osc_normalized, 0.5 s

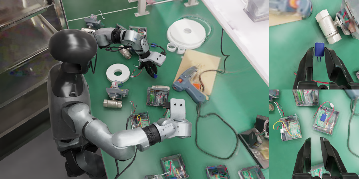R 320 -176 132, 10 58 -81, 94 -32 -12, 15. L 354 106 66, 30 -37 -88, -77 -64 0, 19. Camera 74 -572 972, 15 56 -82, 96 -27 0

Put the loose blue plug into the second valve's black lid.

[0.000, 0.000, 0.000, 0.000, 0.000, 0.000, 0.60, -0.036, -0.086, 0.121, -0.024, -0.027, -0.043, 1.00]
